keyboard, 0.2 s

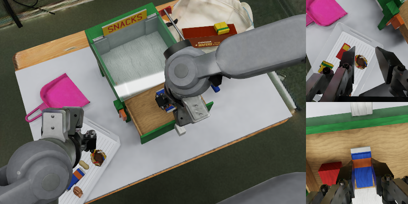R 42 842 346, -9 98 18, -89 0 -46, 25. L -165 758 238, 3 87 50, 100 0 -5, 30. Camera 979, 0 92 39, 100 0 0

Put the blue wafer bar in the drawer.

R> a7 f11 w13 x12
